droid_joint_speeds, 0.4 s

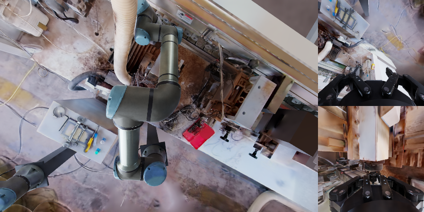R joints 75 -34 66 -106 -127 29, 685 -583 334, -37 -52 -76, 47 60 -64, 29. L joints 73 -126 113 -104 -82 -14, 373 445 784, 46 3 -89, -1 100 3, 87. Camera 397 -401 1280, -9 -6 -99, -14 -99 7

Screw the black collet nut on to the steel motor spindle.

[0.05, 0.12, -0.17, 0.21, -0.20, 0.15, 1.00, 0.00, 0.00, 0.00, 0.00, 0.00, 0.00, 0.00]
